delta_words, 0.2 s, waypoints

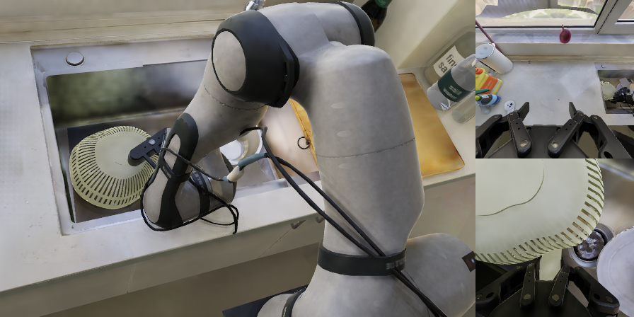R 76 1055 449, -12 99 3, 69 6 72, 48. L -502 459 198, -14 88 46, 95 -1 31, 89. Camera 1073, 23 85 47, 97 -26 0

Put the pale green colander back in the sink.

R right 6 down 1 away 1 tipaway 1 tipright 1 close 10
